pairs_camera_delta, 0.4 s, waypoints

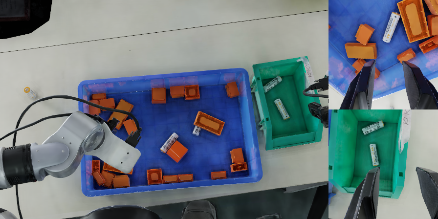R 314 -10 844, -14 -23 96, 97 -25 7, 40. L -114 61 854, 12 12 99, -56 83 -4, 30. Camera 932, 0 -26 -97

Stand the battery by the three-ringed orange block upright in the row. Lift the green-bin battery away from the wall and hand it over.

R: position x=-30 y=-5 z=+9 rotation rx=-9.0 ry=+4.7 rz=-27.4 grip=+1 | L: position x=+14 y=+5 z=+9 rotation rx=+0.4 ry=-7.1 rz=+12.4 grip=+1
